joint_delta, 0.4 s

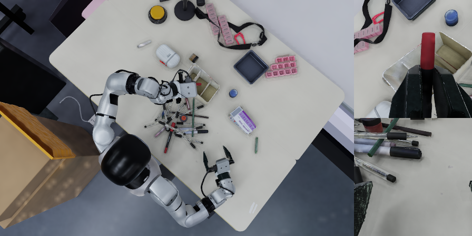R joints 8 -44 -14 7 28 -1 70, 230 -211 47, 51 78 -35, 82 -56 -5, 82. L joints -95 44 -45 -3 -104 76 42, 359 18 229, 70 -34 -63, -65 -67 -35, 9. Camera 138 -98 1328, 8 8 -99, 63 -77 -1

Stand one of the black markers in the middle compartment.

L546432484524499337719491
